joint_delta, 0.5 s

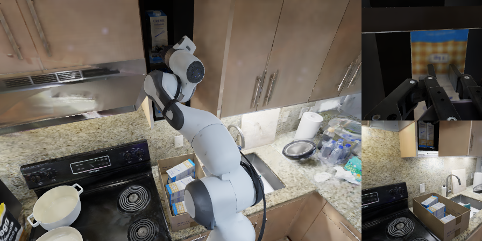R joints 43 -8 -33 -88 17 170 -19, 682 76 947, 98 22 -2, -22 98 2, 26. Camera -253 157 1198, 81 -15 -57, -18 -98 -1

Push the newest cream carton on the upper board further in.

R508561464566585459436499
